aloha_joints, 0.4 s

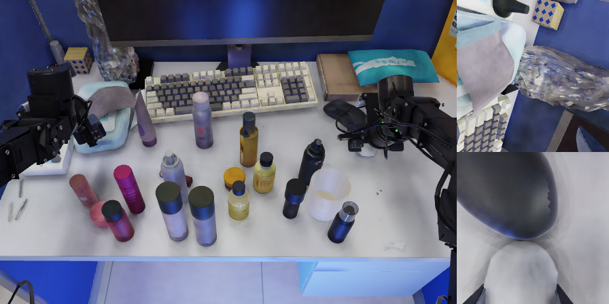R joints -1 136 110 -36 -2 -2, 565 -299 14, 44 1 -90, 4 -100 1, 49. L joints 0 107 77 2 -12 -107, 553 333 161, 85 18 -49, 42 31 85, 87. Camera 5 -2 710, 60 3 -80, 4 -100 -1
[-0.005, 1.863, 1.352, 0.040, -0.214, -1.873, 0.99, -0.019, 2.368, 1.919, -0.623, -0.031, -0.032, 0.56]

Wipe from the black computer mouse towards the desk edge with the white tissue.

[-0.005, 1.863, 1.352, 0.040, -0.214, -1.873, 1.00, -0.045, 2.143, 1.528, -0.482, -0.046, -0.053, 0.08]
